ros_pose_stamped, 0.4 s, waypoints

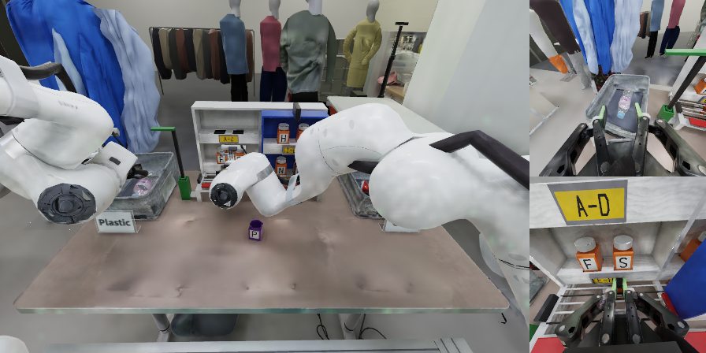R 701 103 80, 93 0 -38, 0 -100 1, 14. L 516 419 206, 87 34 -35, 36 -93 0, 59. Camera -58 15 561, 83 -3 -55, -2 -100 2
right_pose: {position: {x: 0.7015, y: 0.1026, z: 0.0796}, orientation: {x: 0.830, y: 0.004, z: 0.557, w: 0.003}}
right_gripper: {position: 0.0143}
left_pose: {position: {x: 0.5163, y: 0.4186, z: 0.2057}, orientation: {x: -0.807, y: -0.150, z: -0.562, w: 0.105}}
left_gripper: {position: 0.0587}

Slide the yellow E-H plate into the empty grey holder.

right_pose: {position: {x: 0.7015, y: 0.1026, z: 0.0796}, orientation: {x: 0.831, y: 0.004, z: 0.557, w: 0.004}}
right_gripper: {position: 0.0274}
left_pose: {position: {x: 0.5164, y: 0.4185, z: 0.2059}, orientation: {x: -0.807, y: -0.149, z: -0.562, w: 0.105}}
left_gripper: {position: 0.0583}
